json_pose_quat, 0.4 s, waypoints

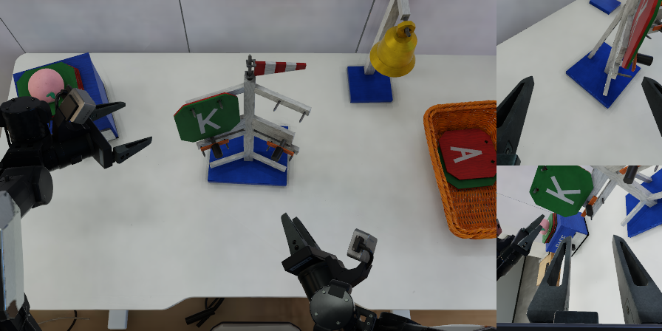R 249 -50 240, 92 35 -19, 2 -53 -85, 36. L 439 229 223, 52 -79 -33, -79 -59 17, 95. Camera 39 25 1035, 36 0 -93, -1 -100 0
{"right": {"position": [0.249, -0.050, 0.240], "rotation": [0.410, -0.728, 0.259, -0.485], "gripper": 0.036}, "left": {"position": [0.439, 0.229, 0.223], "rotation": [0.317, 0.750, -0.320, 0.485], "gripper": 0.095}}

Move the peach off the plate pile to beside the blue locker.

{"left": {"position": [0.465, 0.302, 0.218], "rotation": [0.140, 0.855, -0.110, 0.487], "gripper": 0.097}}
